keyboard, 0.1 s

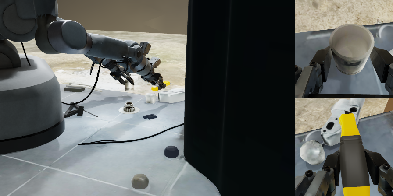R 60 404 1350, 45 66 60, 80 0 -60, 34. L -95 443 1524, 54 76 36, 77 -27 -58, 50. Camera 530, 0 32 95, 100 0 0

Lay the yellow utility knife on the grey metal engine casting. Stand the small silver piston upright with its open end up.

R> d5 r1 w16 x15 L> a1 s1 i3 e1 x14
